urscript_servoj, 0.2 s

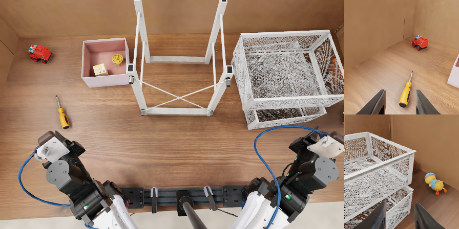R joints -44 15 24 -20 -4 -1, 175 -406 258, 75 -64 -18, -65 -76 0, 28. L joints 40 13 23 -20 0 0, 180 400 248, 75 63 -19, 64 -77 0, 29. Camera 19 47 893, 33 -1 -94, -2 -100 0
servoj([-0.7695, 0.2555, 0.4252, -0.3412, -0.0732, -0.0181]) # right
rq_move(180) # right
servoj([0.6905, 0.2330, 0.3944, -0.3477, -0.0045, 0.0085]) # left
rq_move(179) # left

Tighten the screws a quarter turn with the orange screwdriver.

rq_move(179) # right
servoj([0.7492, 0.2567, 0.4373, -0.3487, 0.0545, 0.0135]) # left
